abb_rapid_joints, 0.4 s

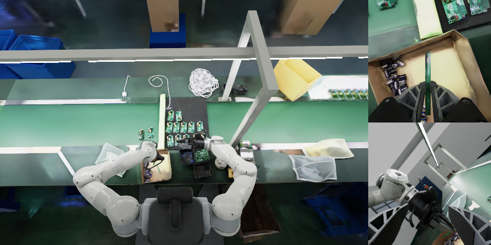R joints -40 -54 3 -58 98 7 76, 407 -3 198, -3 97 22, 66 19 -73, 59. L joints 29 -35 -4 -114 -133 39 67, 348 160 87, 15 -4 -99, -25 -97 0, 6. Camera -9 -37 1336, 45 0 -89, -1 -100 -1
T_ROB_R: MoveAbsJ [-39.5,-54.3,3.4,-57.8,98.0,6.9,76.1], vmax, fine, tool0;
T_ROB_R: g_MoveTo 59.2;
T_ROB_L: MoveAbsJ [28.9,-34.7,-3.5,-114.1,-133.5,39.2,67.4], vmax, fine, tool0;
T_ROB_L: g_MoveTo 5.9;

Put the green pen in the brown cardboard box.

T_ROB_R: g_MoveTo 60.4;
T_ROB_L: MoveAbsJ [33.6,-44.9,-0.6,-104.1,-128.1,31.9,65.8], vmax, fine, tool0;
T_ROB_L: g_MoveTo 0.0;
